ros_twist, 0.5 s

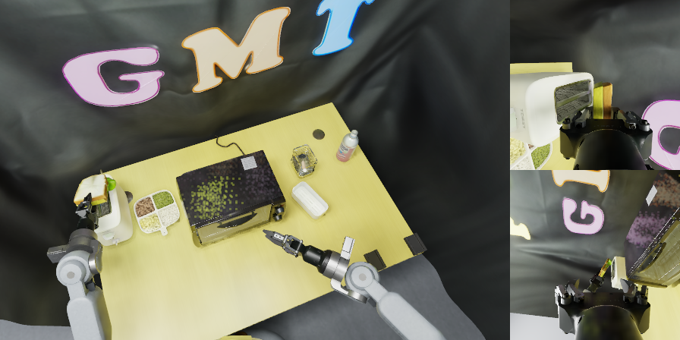R 372 -85 359, 48 88 -6, 12 -13 -98, 80. L 539 498 249, 88 22 -42, 41 10 91, 32. Camera 67 -23 1338, 47 -3 -88, -3 -100 2

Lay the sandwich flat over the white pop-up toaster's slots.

right_twist: {linear: {x: 0.000, y: 0.000, z: 0.000}, angular: {x: 0.00, y: 0.00, z: 0.00}}
right_gripper: {position: 0.080}
left_twist: {linear: {x: 0.001, y: 0.002, z: -0.013}, angular: {x: 0.00, y: -0.01, z: 0.00}}
left_gripper: {position: 0.000}
